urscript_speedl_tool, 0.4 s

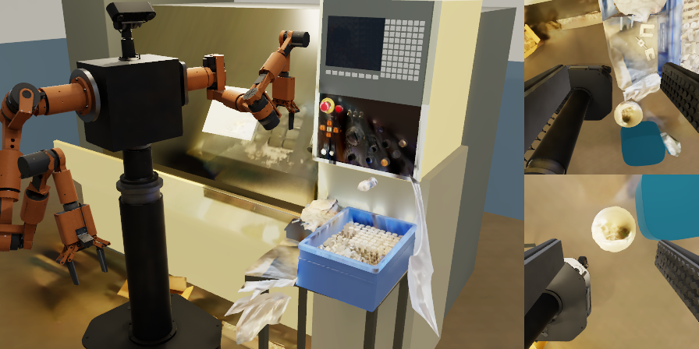R -448 712 1161, 20 97 -14, -70 4 -71, 72. L 76 489 1855, -1 100 0, 73 0 -68, 72. Base. Camera 992, 0 34 94, 100 0 0

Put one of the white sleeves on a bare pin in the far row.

speedl(in_tool([0.000, 0.000, 0.000, 0.00, 0.00, 0.00]), a=5) # right
rq_move(1) # right
speedl(in_tool([0.000, 0.000, 0.000, 0.00, 0.00, 0.00]), a=5) # left
rq_move(2) # left
set_base([0.048, 0.017, -0.093])
